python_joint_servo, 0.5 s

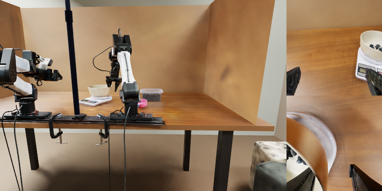R joints 21 129 111 -68 -9 30, 417 -64 85, 0 18 -98, -16 -97 -18, 41. L joints 19 23 12 -7 29 8, 255 255 185, 95 -17 -27, -18 -98 0, 96. Camera -767 -351 290, 98 6 -20, 6 -100 0
right.servo_j([0.360, 2.254, 1.936, -1.195, -0.165, 0.526])
right.gripper.move(0.041)
left.servo_j([0.337, 0.401, 0.209, -0.126, 0.500, 0.145])
left.gripper.move(0.096)

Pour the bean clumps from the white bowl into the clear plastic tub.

right.servo_j([0.365, 2.229, 1.907, -1.164, -0.183, 0.534])
right.gripper.move(0.042)
